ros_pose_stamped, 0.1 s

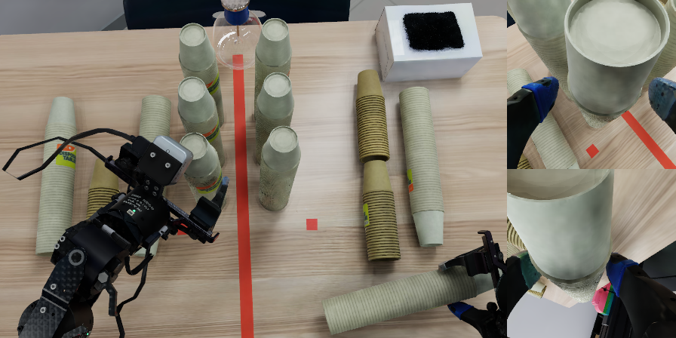R 175 -305 70, 20 46 -87, -92 -20 -32, 52. L 339 49 202, 67 -53 -52, -62 -78 -1, 77. Camera 131 -12 818, 31 -2 -95, -5 -100 0
right_pose: {position: {x: 0.1751, y: -0.3048, z: 0.0703}, orientation: {x: -0.773, y: 0.579, z: 0.060, w: 0.253}}
right_gripper: {position: 0.0516}
left_pose: {position: {x: 0.3386, y: 0.0487, z: 0.2017}, orientation: {x: 0.823, y: -0.289, z: 0.462, w: 0.159}}
left_gripper: {position: 0.0765}

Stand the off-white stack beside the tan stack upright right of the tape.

right_pose: {position: {x: 0.1903, y: -0.2754, z: 0.0858}, orientation: {x: -0.838, y: 0.479, z: 0.014, w: 0.261}}
right_gripper: {position: 0.0397}
left_pose: {position: {x: 0.3332, y: 0.0530, z: 0.2046}, orientation: {x: 0.825, y: -0.289, z: 0.459, w: 0.159}}
left_gripper: {position: 0.0778}
